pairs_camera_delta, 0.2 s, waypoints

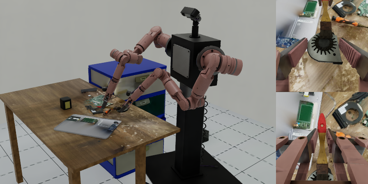R -214 86 1969, -40 84 37, 18 -32 93, 19. L -98 103 1947, -66 66 37, 18 -34 92, 65. Camera 842, 0 -94 -34

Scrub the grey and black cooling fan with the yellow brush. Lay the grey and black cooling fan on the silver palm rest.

R: position x=-6 y=-9 z=+0 rotation rx=+0.0 ry=+0.1 rz=-0.3 grip=-19 | L: position x=-2 y=-3 z=+0 rotation rx=+0.6 ry=+0.1 rz=+0.6 grip=-15
